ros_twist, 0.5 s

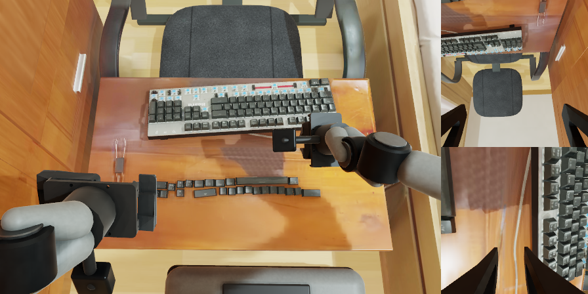R 437 -70 92, 29 27 -92, 95 4 31, 24. L 277 247 350, 57 1 -82, 2 100 2, 89. Camera 148 95 852, 34 2 -94, 2 -100 -1

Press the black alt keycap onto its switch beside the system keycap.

right_twist: {linear: {x: -0.093, y: 0.024, z: -0.088}, angular: {x: 0.00, y: -0.02, z: -0.01}}
right_gripper: {position: 0.024}
left_twist: {linear: {x: 0.000, y: 0.000, z: 0.000}, angular: {x: 0.00, y: 0.00, z: 0.00}}
left_gripper: {position: 0.089}
